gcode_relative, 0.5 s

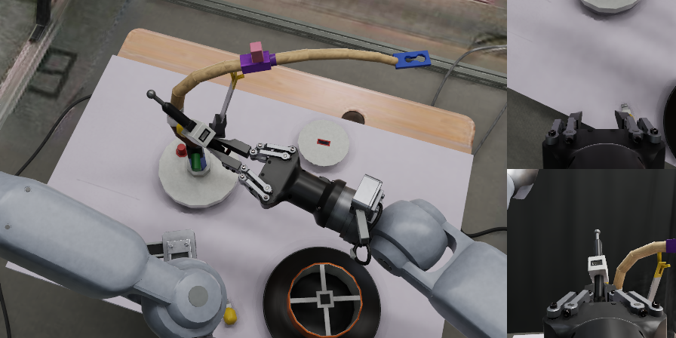R 445 185 307, 17 98 0, 98 -17 7, 15. L 259 169 82, 13 11 -99, 44 -90 -4, 50. Camera 156 30 983, 37 12 -92, 32 -95 0

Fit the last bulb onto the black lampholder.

T1 G91 G1 X0.0 Y0.0 Z0.0 A0.0 B0.0 C0.0 S0.0
T2 G91 G1 X-2.3 Y-50.1 Z-10.5 A-6.0 B6.6 C8.0 S50.1
